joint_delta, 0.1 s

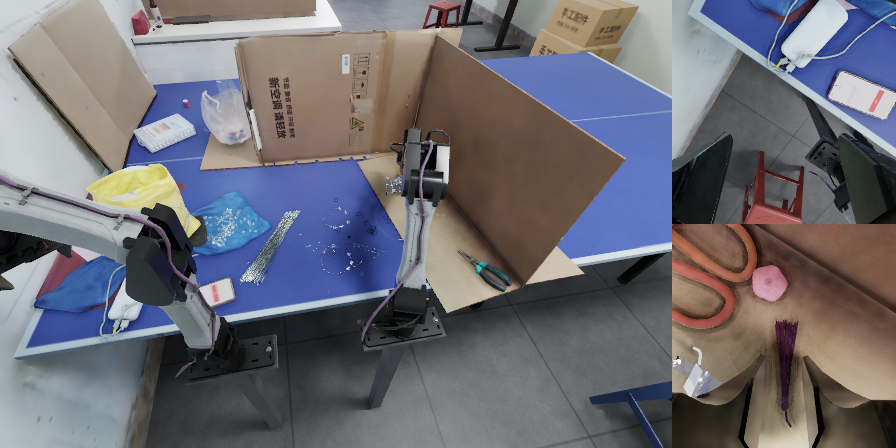R joints -18 131 95 -13 24 24, 512 -437 33, 44 -57 -69, -79 -62 1, 29. L joints 79 89 116 -92 23 39, 97 476 330, 45 31 -84, 57 -82 1, 87. Camera -306 14 793, 66 -12 -75, -18 -98 0

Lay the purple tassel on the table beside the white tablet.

R498520514485492505487
